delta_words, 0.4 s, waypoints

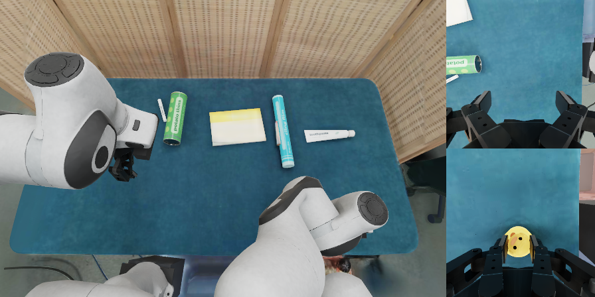R 311 830 65, 0 100 -1, -12 -1 -99, 29. L -212 571 202, -1 100 -1, -12 -1 -99, 85. Camera 871, 1 93 37, 100 -1 0

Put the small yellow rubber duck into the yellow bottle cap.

R down 2 away 1 tipaway 0 close 29
